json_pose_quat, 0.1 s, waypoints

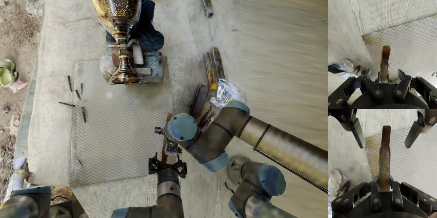R 282 -111 119, 0 0 -100, 34 94 0, 40. L 191 -77 159, 53 -20 -83, 35 94 0, 88. Camera 267 -7 820, 18 -15 -97, -22 -97 11
{"right": {"position": [0.282, -0.111, 0.119], "rotation": [0.001, -0.174, -0.985, -0.002], "gripper": 0.040}, "left": {"position": [0.191, -0.077, 0.159], "rotation": [0.290, 0.169, 0.941, -0.052], "gripper": 0.088}}

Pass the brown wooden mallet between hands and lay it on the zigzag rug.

{"right": {"position": [0.282, -0.110, 0.120], "rotation": [0.001, -0.172, -0.985, -0.001], "gripper": 0.000}, "left": {"position": [0.191, -0.078, 0.159], "gripper": 0.086}}
